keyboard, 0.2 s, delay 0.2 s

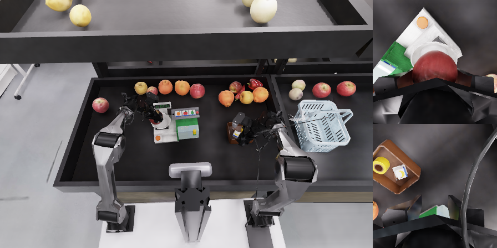R 242 879 488, -27 94 19, -60 -1 -80, 43. L -184 925 645, 27 92 28, -79 5 62, 72. Camera 1084, -2 84 54, 100 2 0

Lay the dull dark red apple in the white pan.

L> d5 f2 w2 x41
